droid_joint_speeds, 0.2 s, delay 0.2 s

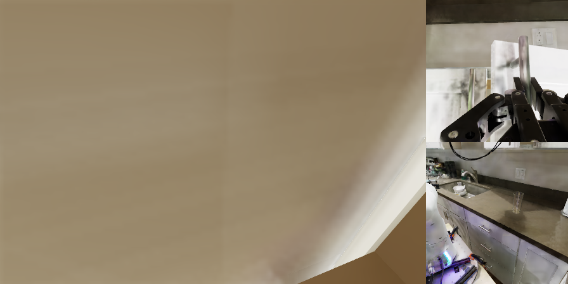R joints -18 -44 12 -136 31 144 -28, 501 0 513, 81 9 -58, -11 99 -1, 13. Camera 294 -947 997, 14 81 -58, 99 -17 0

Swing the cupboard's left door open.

[-0.01, -0.46, 0.04, -0.20, -0.03, -0.25, 0.16, 1.00]
